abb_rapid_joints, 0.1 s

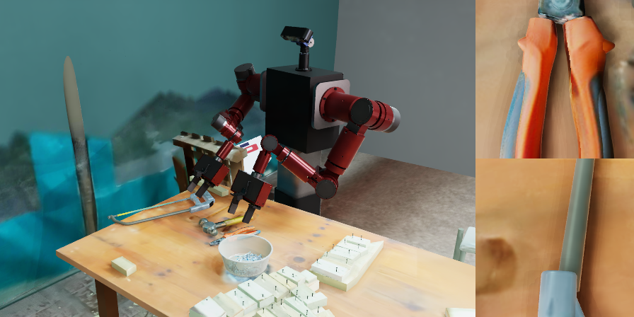R joints 160 -120 19 37 -165 72 68, 531 -15 93, 72 2 -70, 3 -100 0, 58. L joints -109 -103 134 -103 17 105 -40, 501 252 92, 48 1 -87, 3 -100 0, 77. Camera 1338 1475 844, -53 -78 -34, -83 56 0
T_ROB_R: MoveAbsJ [160.1,-120.4,19.0,36.8,-165.1,71.9,67.7], vmax, fine, tool0;
T_ROB_R: g_MoveTo 58.0;
T_ROB_L: MoveAbsJ [-109.5,-103.3,133.8,-103.1,17.2,105.2,-40.1], vmax, fine, tool0;
T_ROB_L: g_MoveTo 77.5;

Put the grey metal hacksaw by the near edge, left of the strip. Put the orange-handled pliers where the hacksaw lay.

T_ROB_R: MoveAbsJ [160.1,-121.0,19.4,33.7,-164.3,69.7,66.6], vmax, fine, tool0;
T_ROB_R: g_MoveTo 49.6;
T_ROB_L: MoveAbsJ [-106.7,-102.2,135.4,-104.8,19.2,103.0,-40.4], vmax, fine, tool0;
